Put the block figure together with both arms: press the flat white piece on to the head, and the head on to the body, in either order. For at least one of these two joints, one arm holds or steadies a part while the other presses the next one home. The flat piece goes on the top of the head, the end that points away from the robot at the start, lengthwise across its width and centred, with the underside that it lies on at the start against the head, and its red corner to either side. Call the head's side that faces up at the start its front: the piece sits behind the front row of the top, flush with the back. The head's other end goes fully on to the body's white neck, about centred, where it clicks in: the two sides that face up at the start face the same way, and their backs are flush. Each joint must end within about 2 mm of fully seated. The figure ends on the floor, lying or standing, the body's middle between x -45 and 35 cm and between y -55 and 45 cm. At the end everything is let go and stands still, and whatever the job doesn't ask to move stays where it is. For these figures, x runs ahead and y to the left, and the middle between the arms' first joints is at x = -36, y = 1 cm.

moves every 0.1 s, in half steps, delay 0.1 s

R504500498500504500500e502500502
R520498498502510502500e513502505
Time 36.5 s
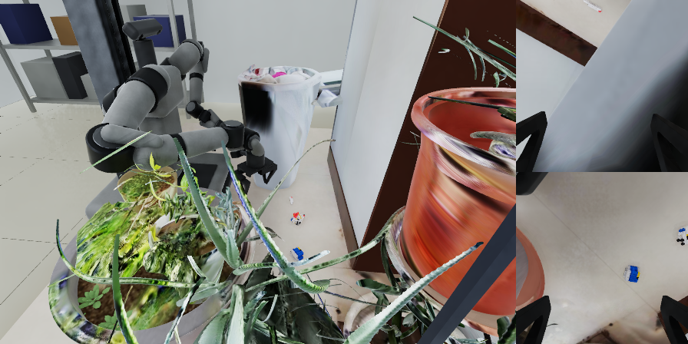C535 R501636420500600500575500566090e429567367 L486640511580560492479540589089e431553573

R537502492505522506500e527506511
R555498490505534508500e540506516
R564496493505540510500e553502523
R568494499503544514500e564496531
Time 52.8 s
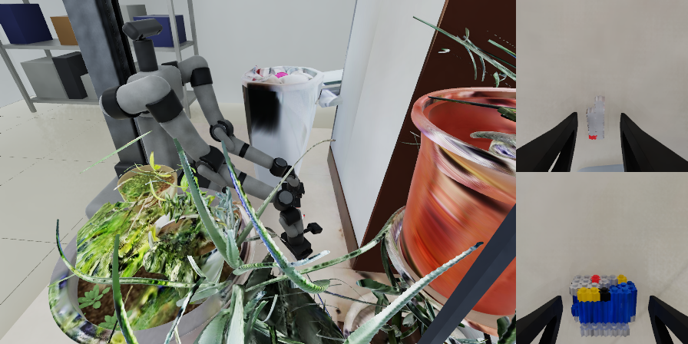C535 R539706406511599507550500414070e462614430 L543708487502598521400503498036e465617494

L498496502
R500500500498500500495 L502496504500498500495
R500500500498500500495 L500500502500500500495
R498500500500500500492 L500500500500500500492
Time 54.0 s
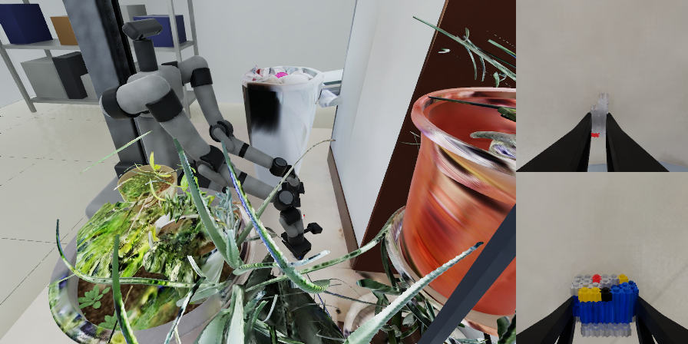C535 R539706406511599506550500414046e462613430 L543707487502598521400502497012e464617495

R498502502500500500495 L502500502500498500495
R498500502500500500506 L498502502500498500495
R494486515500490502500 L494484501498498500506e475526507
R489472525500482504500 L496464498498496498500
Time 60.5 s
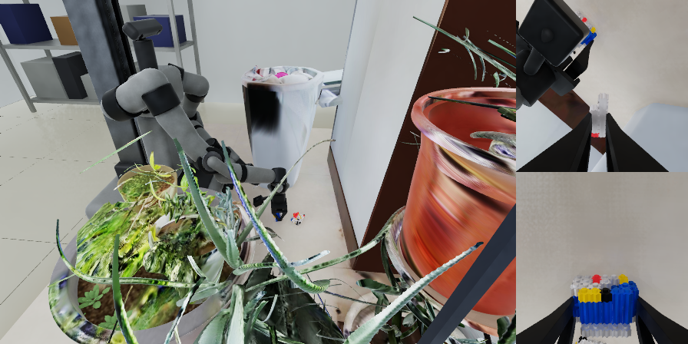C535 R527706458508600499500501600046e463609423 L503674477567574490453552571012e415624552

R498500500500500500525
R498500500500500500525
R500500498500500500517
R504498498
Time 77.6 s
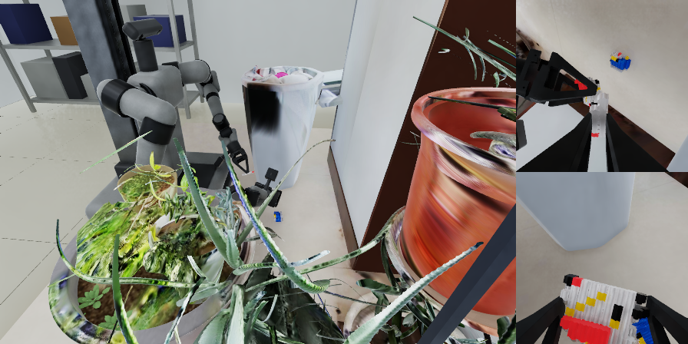C535 R513672464525546585594511467066e413632406 L491658477546571446503559580012e438581574

R441474514507476471500 L498484502500516498500
R441470514509476469500 L502482502500516498500
R441468516511476469500 L490488503498516500500
R441470514509476471500 L492488505498514500500
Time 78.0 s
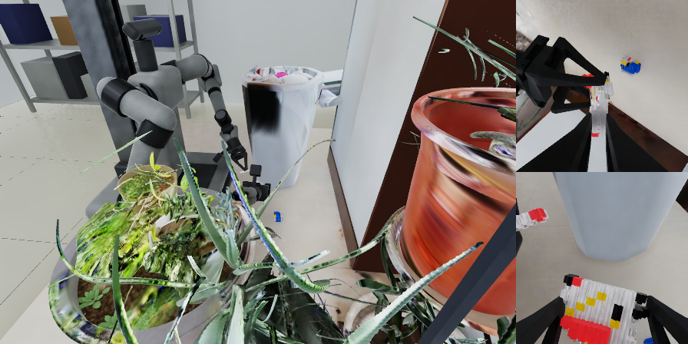C535 R502668467519537591598491483066e405632403 L490655476540570441512561579012e440575574

R445472514509478473500 L492490503498514500500
R455474511508482477500 L494490503500512500500e512472495
R463478510506486481500 L494492503500510500500e513470493
R479484506503492488500 L502494502
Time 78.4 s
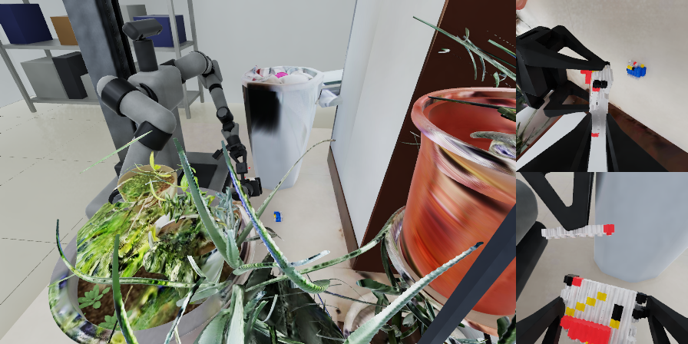C535 R493664469513530595597477494066e401631402 L487654478535570438517561578012e441571574

R482484504503492490500 L508490495498504496500
R482484504503492490500 L496496496498506500500
R480484504505492489500 L494498499500506500500
R482486504505492491500 L496498500500506500500
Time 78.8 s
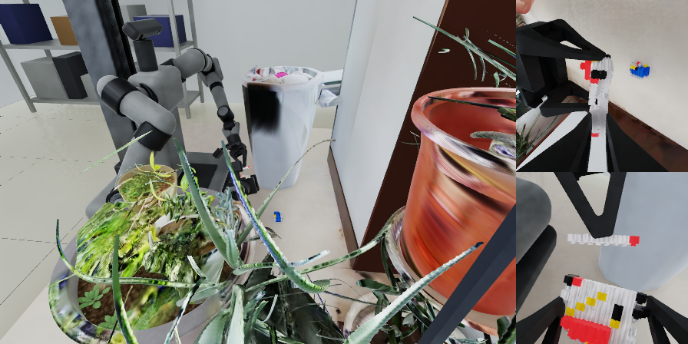C535 R490662470510527596596471498066e399630401 L488652477534569436520561576012e442568573

R486488503503492492500 Le509484493
R486490503501494492500 L498498502e511482493
R486488503503494492500 L504496500500504498500
R486492503503494494500 L507490493
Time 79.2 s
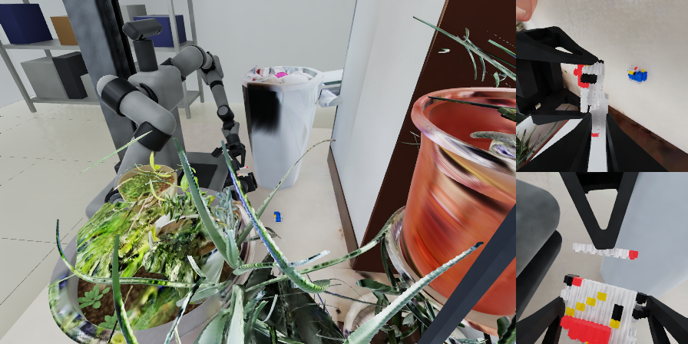C535 R488660471508525596594466501066e399630401 L487652477532569435522561576012e443566573

R492494501
R496494500
R496496500
R496496500
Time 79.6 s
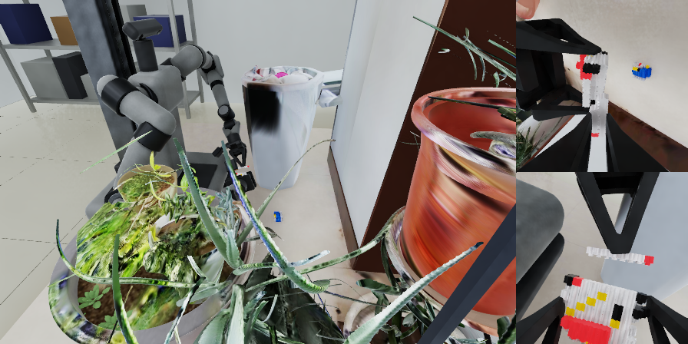C535 R487659471507525597593465502066e399630401 L488652477532569435522561576012e443566573

R496496500
R498496500
R498496500
hold
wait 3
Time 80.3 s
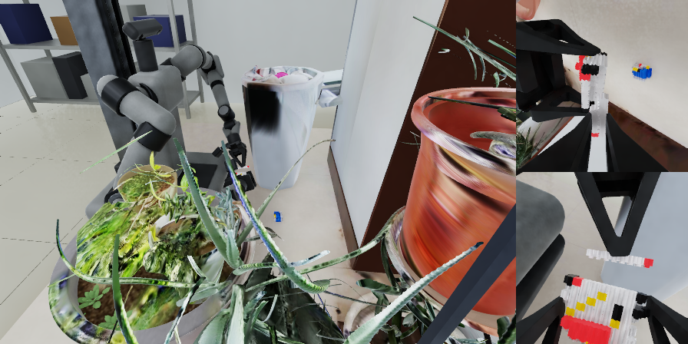C535 R487659471506524597593464503066e399630401 L488652477532569435522561576012e443566572

hold
L498500496508508499500
L495500490516516500500
L501498492512512499500
L505494493504504498500
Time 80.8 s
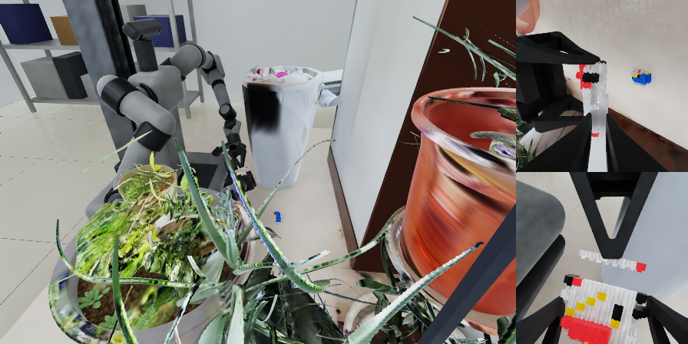C535 R487659471506524597593464503066e399630401 L486652476527572436527558577012e444566572

hold
hold
hold
L500506498
L498510496
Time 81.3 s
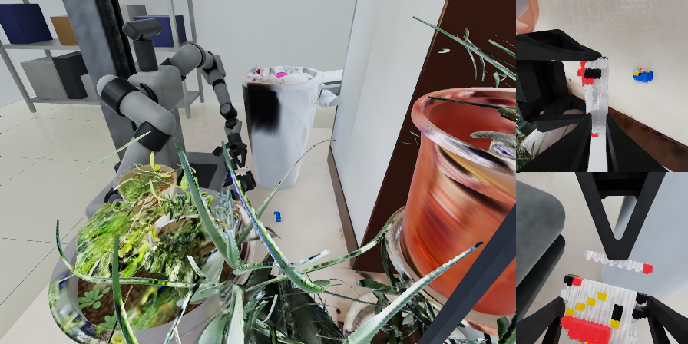C535 R487659471506524597593464503066e399630401 L487652476527573437528557577012e445566572

L500512496
L502512498
L500512498
L500512496
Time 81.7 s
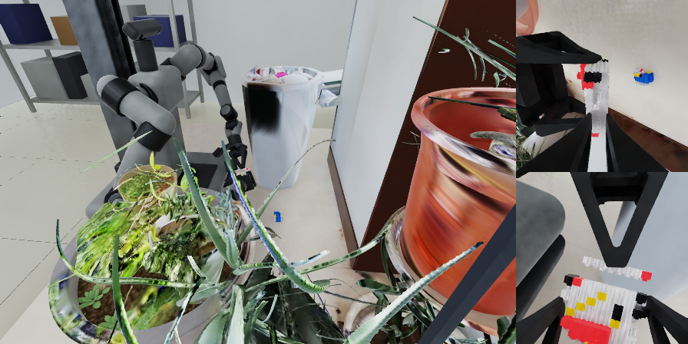C535 R487659471506524597593464503066e399630401 L487653475527573437529557577012e446567571

L502514498e511500493
L502514496e513500491
L502512500
R502496502 L504512500
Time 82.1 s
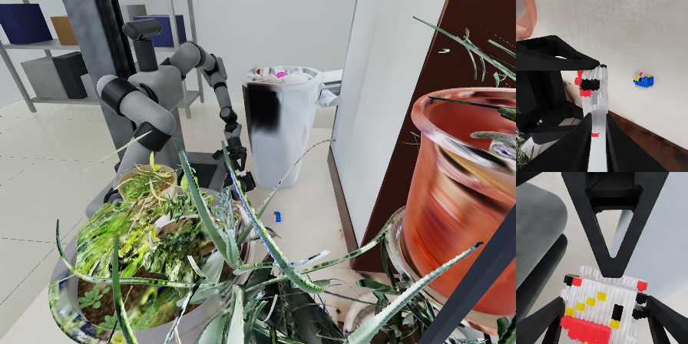C535 R486660471506524597594465503066e398630401 L486655473526573437529556577012e447568570

L502514504
L502516502
L504516502
L500500500500500500500
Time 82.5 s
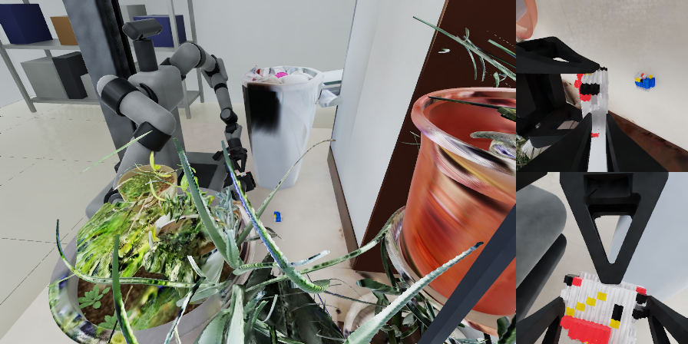C535 R486660471506525597594465503066e398630401 L487656473526572436529557577012e448569570

L500500500
hold
hold
L498502502500500500514
L498502500500500500509
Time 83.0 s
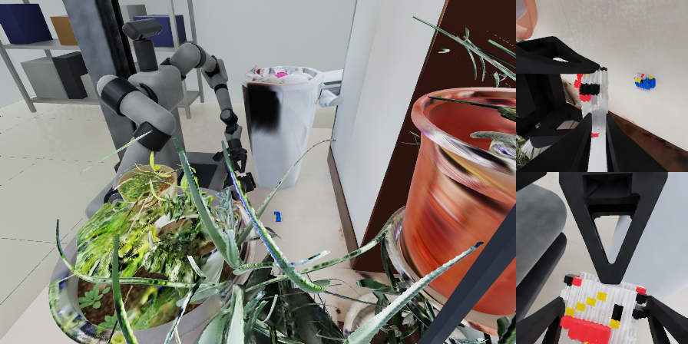C535 R486660471506525597594465503066e398630401 L487657473526572436529557577015e448570570

L500500500500500500505
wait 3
L497488506
L496478515
L496470523502498500500
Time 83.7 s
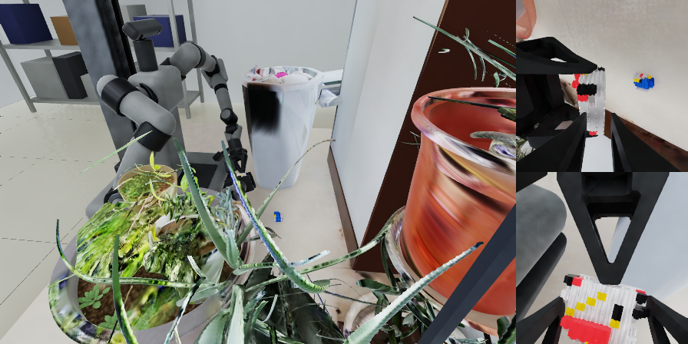C535 R486660471506525597593465503066e398630401 L487656473526573437529556577021e448569570

R500504498 L498468522
R500504498 L497480514
R500504498 L499492506
R500504498 L496498500
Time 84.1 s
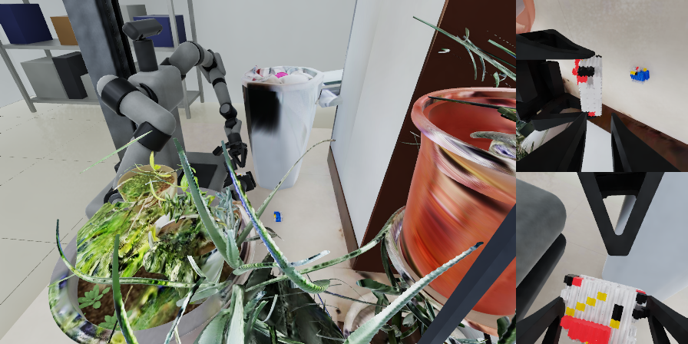C535 R486659471506525597593464503066e398630401 L487652477528574438529555578021e445564571

R500504498 L496496498
L496496498
L496496498
L496498500
L498498500
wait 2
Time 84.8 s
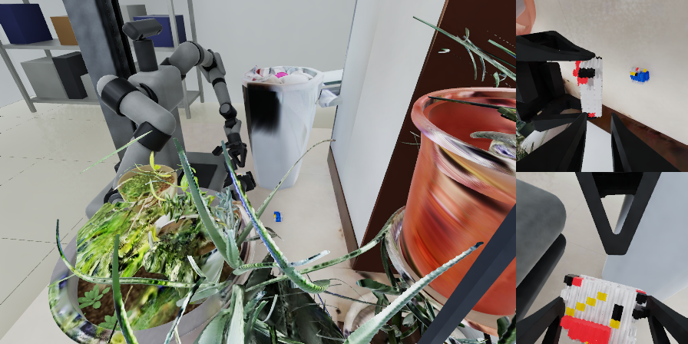C535 R486659471506524597593464503066e398630401 L486652477527574438529555578021e445564571

R517510494499510512500 L510510497504496498494
R537518490501520524500 L519522494508492495494
R547522487501526528500 L525528491511488493491
R549520487501526528500 L525534491511486493492
R551522485501526528500 L527534493511486493494
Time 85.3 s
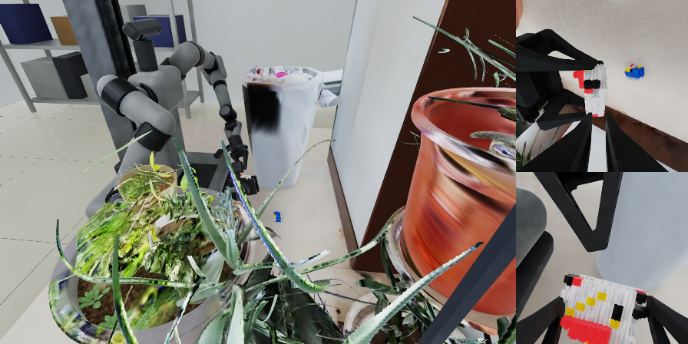C535 R493663469516526595598482489066e399631403 L490655475534576444525550583005e448568570

R551520485501526528500 L525536493512488495495
R552520482501526528500 L525534493511488493500
R550522483501526528500 L527532493511486493500
R553522484501526528500 L527532493511486493500e522530480
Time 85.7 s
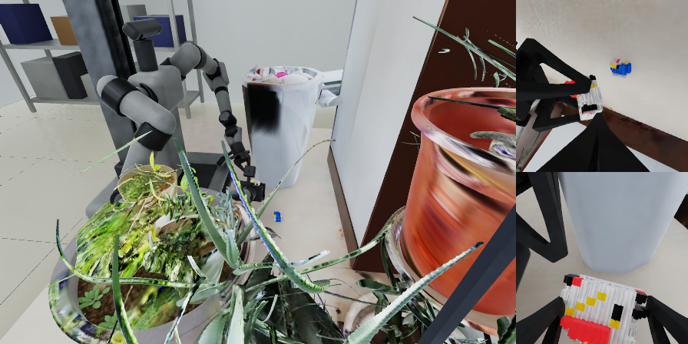C535 R503668466527530591596502471066e402633406 L494662474541579454520542589000e451574567

R551520485501524528500 L529532493511488493500e522532478
R551520487501524528500 L525532491511488493504
R551520487501526526500e529512531 L531526491511488491500
R549524491503526528500e530512535 L527530491511488493500
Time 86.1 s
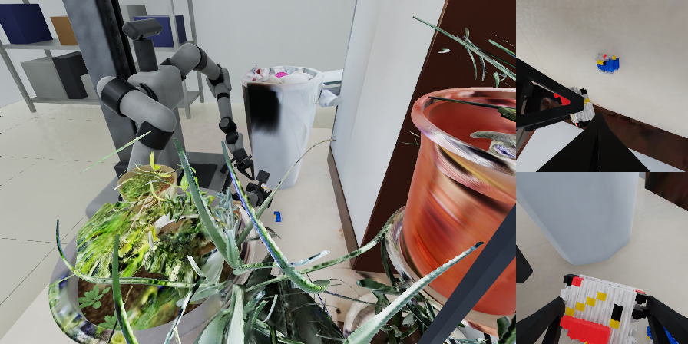C535 R512672463536536586587520455066e407634410 L499668473547580463514534593000e454581563

R547526491503524528500 L527532493512486495500
R547528489493524525500 L529528493511488493500
R545524489486524522500 L527526491513490493500
R544524495480522518500 L525526493513490493500
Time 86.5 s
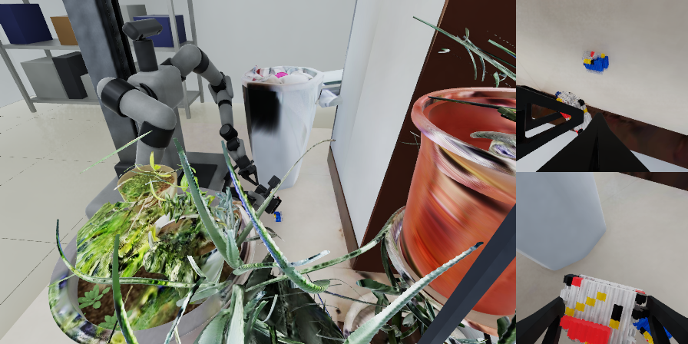C535 R521678461543546578573533440066e413636415 L504674472552581474508525596000e457587559

R540530496476522519500 L527526491513488493500
R538530496474520519500 L525526493514488495500
R540528496476520519500 L525526493514490495500
R540530496476522519500 L527524493513490493500
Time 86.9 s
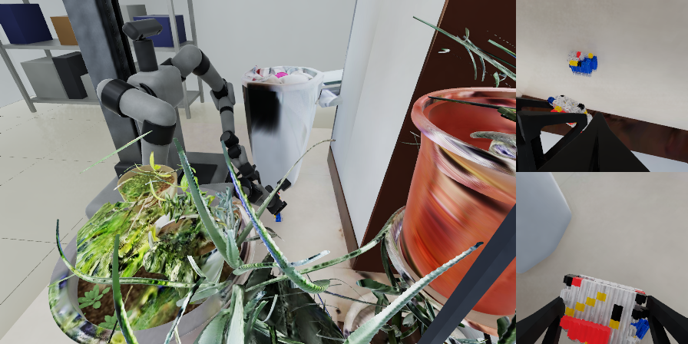C535 R527684460546562564560531426066e420636419 L507678471556582485503516599000e459593554

R540530498476522519500 L525526493513490493500
R538530500476520519500 L523526492512490495500
R540526498476520517500 L523524492512488495500
R526510501485512510500 L517514494508492495500
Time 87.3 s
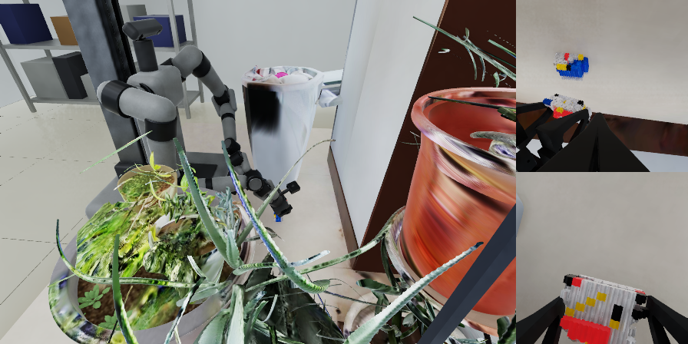C535 R534693458544579542542523412066e431634427 L512684470559581497497506600000e461599548

R523508506487510509500 L513512493506494495500
R520520498483514512500 L516514498508494495500
R524520499485514512500 L518518500510492495500
R518504500492508505500 L512508497506494495500
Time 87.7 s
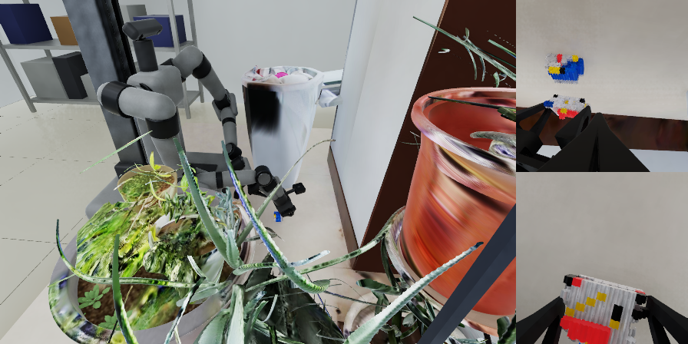C535 R538696460541586531533518407066e439631433 L514687469561579503494500600000e462602544

R515502494492506505500 L510506497504494498500
R511510493491508507500 L510508499504494498500
R514510495491508507500 L512510501504494498500
R514506497491506507500 L510508499504496496500
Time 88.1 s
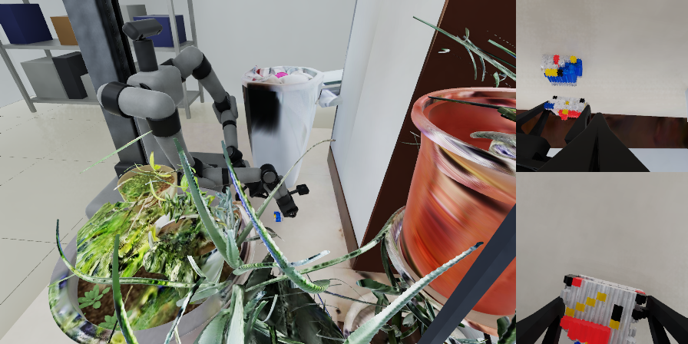C535 R540698459539589525528515405066e444628437 L516688468561579507492498600000e463604541

R514506497491506507500 L510506501504496496500
R514506497490508505500 L510508501504494498500
R510502497494506503500 L508506501504496498500
R506500499 L508502501
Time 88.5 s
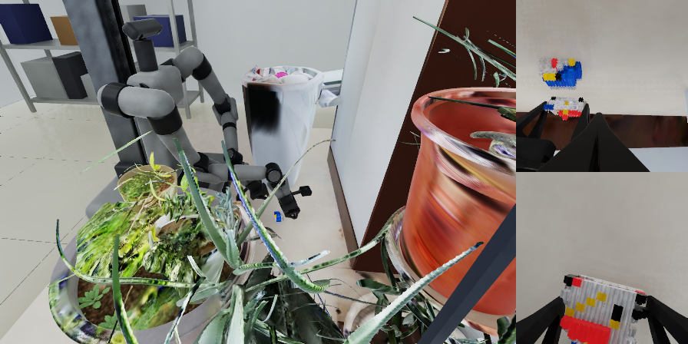C535 R541700459536591519523511403066e448626440 L517689468562578510490496599000e463605539

R504498496 L504502502
R502500496 L502502504
R504500496 L502502504
R502500496 L502502504
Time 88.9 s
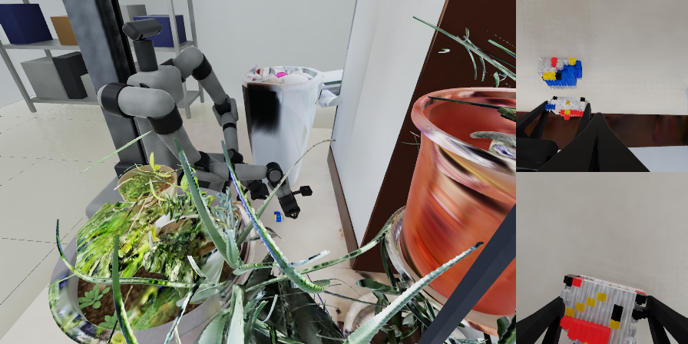C535 R542700459536591519523511403066e449625441 L517689468562578510490496599000e463605539

R504498496 L502502502
R503498494
R503498494 L502502504
R504498496 L502502504
R504498496
R504498496
R503498494 L502502504
R504498496
R502498496
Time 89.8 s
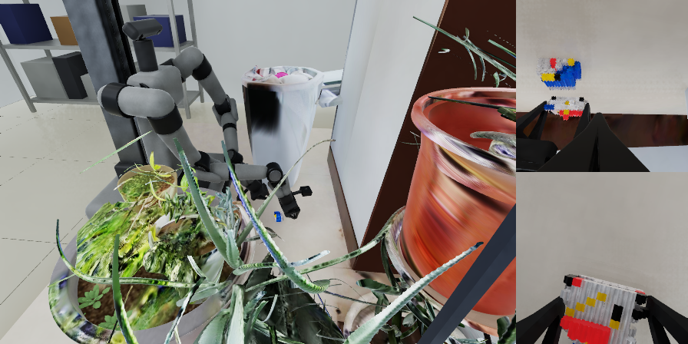C535 R542700459536591519523511403066e449625441 L517690468563577510490495599000e463606538

R504498496
R502498496
R504498496
hold
R502498496
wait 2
R500502498 L502504496
R500504498 L501508492
R502502498 L499510490
R502504498 L497510490
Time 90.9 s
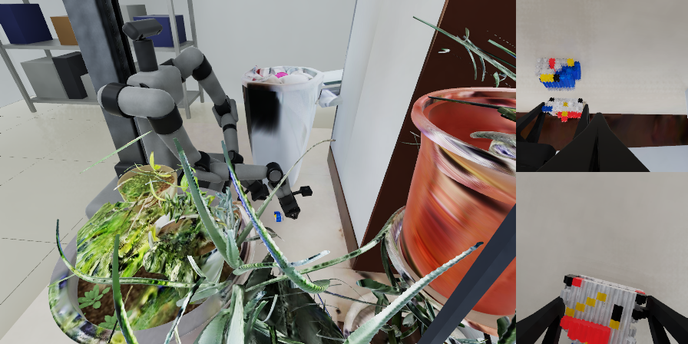C535 R542700458536592519523511403066e449625441 L517691468563577511489495599000e463607537

R504504498498498500500 L499510492
R504504498 L501510492
R506500499 L501510490
R506500499 L499510488
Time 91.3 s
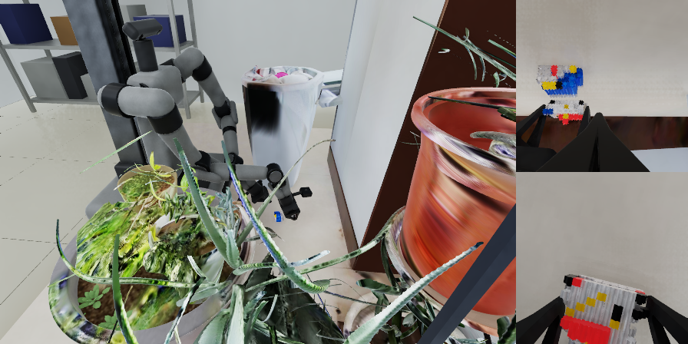C535 R542701458535592518524510403066e450625441 L518693467563577512488494599000e463608536

L499510488
R502502500 L499510488
R504502500 L501510488
R502504500 L499510490
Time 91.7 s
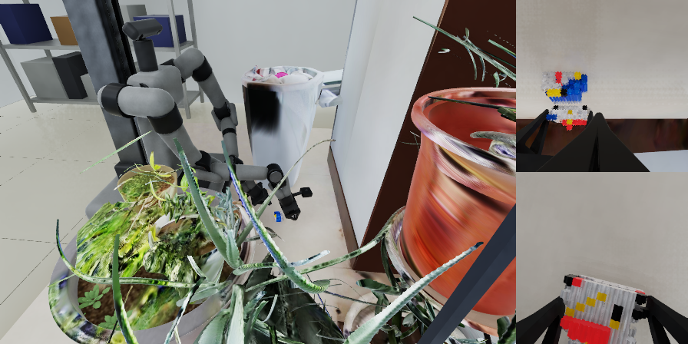C535 R542702458535592518524510403066e450624441 L518695466563577512488494599000e462610534

R504502500 L499510488
R504502500500498498500 L499512488
R504502500 L499510488
R502504498 L499510488
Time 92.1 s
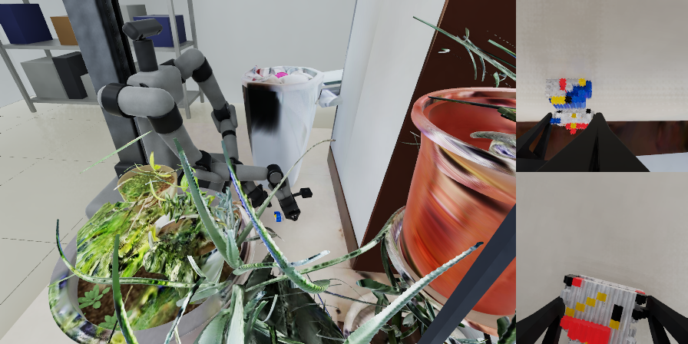C535 R542702458536592518524510403066e450624441 L518697464563577512488494599000e462611532

R502504500 L499510488
R502504498 L501510488
R502504498 L499510488
R504504498 L499510486
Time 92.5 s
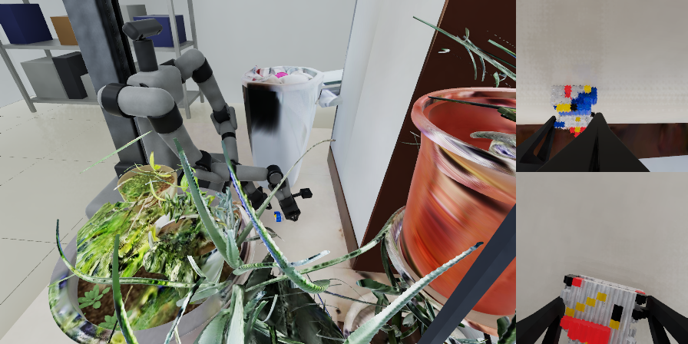C535 R542703458536592518524510404066e450624441 L518699463563577512488494599000e462612530

R502504498500498500500 L499510488
R502502500 L499510488
R504502500 L499512488
R504504500 L499512488
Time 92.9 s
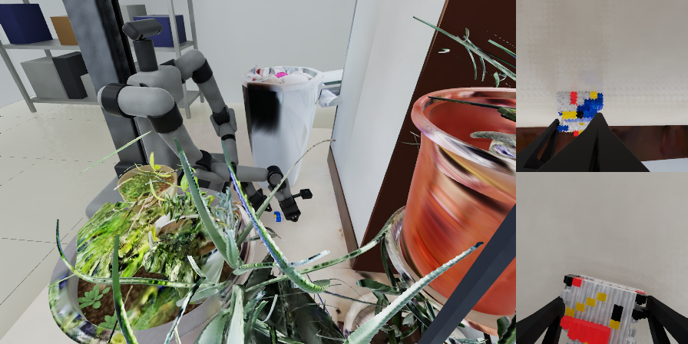C535 R542704458535592518525510404066e451624440 L518701461563577512488494599000e461614527

R502504500 L499510488
R502502500 L499510488
R504500502500498498500 L499510488
R502502502 L499512488
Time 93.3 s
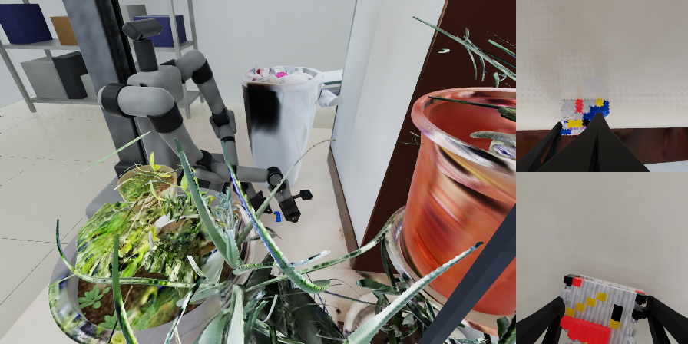C535 R542705457535592518525509404066e451624440 L518703460563577512488494599000e461615525

R502504500 L499510488
R502504500 L499510488
R502504500 L501508490
R504504500 L505506493
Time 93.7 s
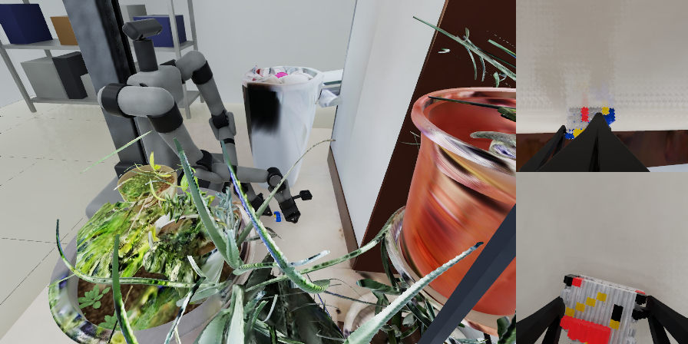C535 R542705457535592518526509404066e451623440 L518705459563577512488494599000e461616523

R504502502 L508506497
R502502502 L508506497
R502502502 L506508497
R502504500 L506508495
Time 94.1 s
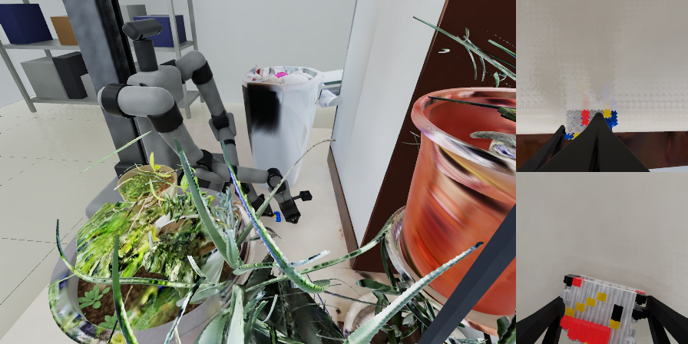C535 R542706457536592518526509404066e452623440 L521706459563577512488495599000e461616522

R498504500 L502506496
R490504499 L498502496
R486502499 L496502496
R484504500 L496502496
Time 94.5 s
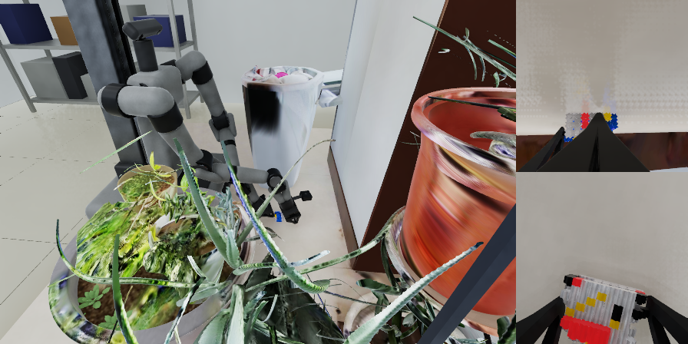C535 R542706457537591518526509404066e451624440 L521706459563577512487495599000e461616521

R480508500 L496502496
R480508500 L496502496
R482506500 L498500496
R480506500 L498500496
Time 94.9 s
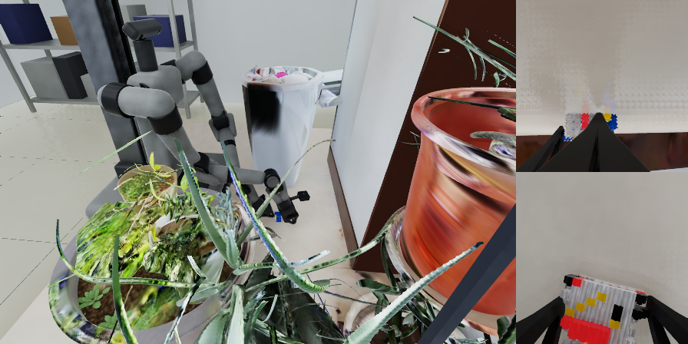C535 R540706457537591518526508404066e448626440 L521706459563577512488495599000e461616521

R484506502
R484508504
R480510502
R480510502
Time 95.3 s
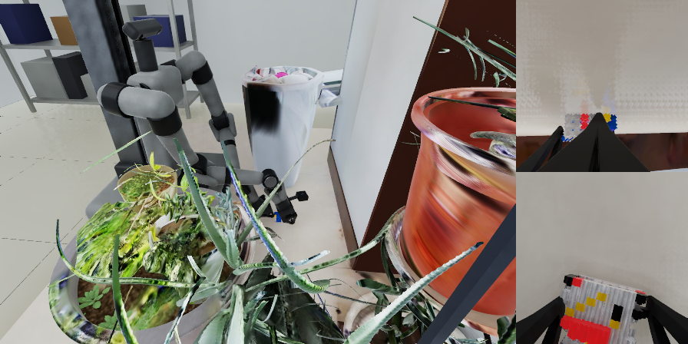C535 R539706457538591518526508404066e446627440 L521707458563577512488494599000e461616521

R478512500
R476512503
R476514503
R474516503501498506500
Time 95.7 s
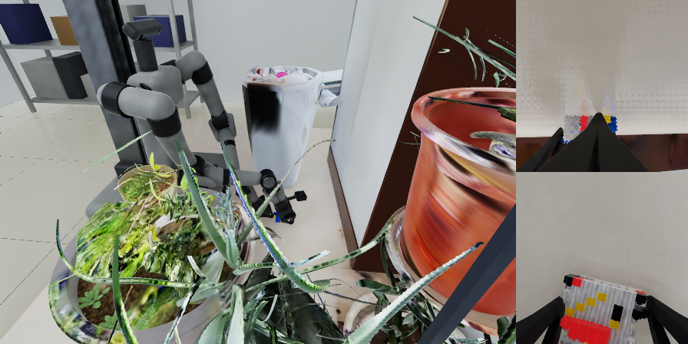C535 R538706457539590518526508404066e444629439 L520707458563577511489494599000e461616521

R470518501501498506500
R470518501501500506500
R470520501501500508500
R476518503501500508500
